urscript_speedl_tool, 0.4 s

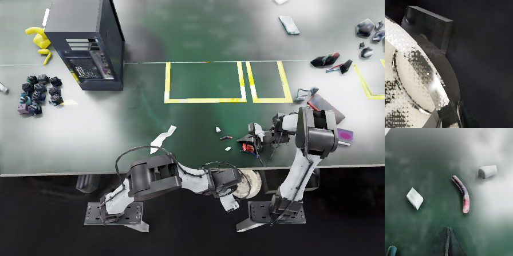R 223 927 420, -93 38 4, 4 0 100, 0. L 174 994 240, 50 85 16, -79 53 -32, 13. Camera 939, 1 89 46, 100 -1 0

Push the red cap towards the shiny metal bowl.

speedl(in_tool([0.003, -0.043, 0.011, 0.00, -0.01, 0.00]), a=5) # right
rq_move(255) # right
speedl(in_tool([0.000, 0.000, 0.000, 0.00, 0.00, 0.00]), a=5) # left
rq_move(255) # left
